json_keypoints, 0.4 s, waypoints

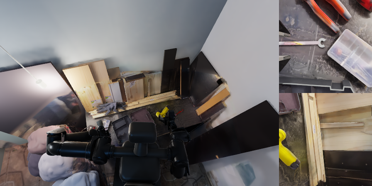R 359 -221 224, 80 14 -59, 16 -99 -2, 107. L 165 304 73, 0 0 -100, 48 -88 0, 32. Camera -95 18 1393, 50 0 -87, 3 -100 2
{"right": {"points": [263.6, -238.1, 294.8, 348.7, -158.6, 225.3, 369.3, -283.5, 222.9]}, "left": {"points": [165.2, 303.5, 193.2, 177.8, 281.0, 73.1, 152.5, 326.9, 73.3]}}

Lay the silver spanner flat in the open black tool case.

{"left": {"points": [155.0, 306.9, 188.2, 167.2, 284.5, 68.1, 142.0, 330.2, 68.4]}}
